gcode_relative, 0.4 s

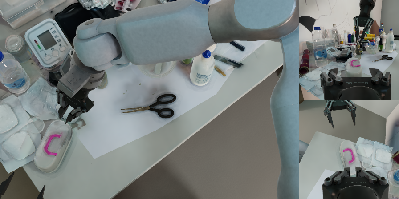R 452 98 153, -10 48 -87, 89 44 14, 15. L 359 242 116, 67 -72 -20, -74 -68 -1, 84. Camera 101 34 1262, 26 -13 -96, -44 -90 0

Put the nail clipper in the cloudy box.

T2 G91 G1 X-1.8 Y0.7 Z16.1 A0.0 B0.0 C-0.2 S84.2
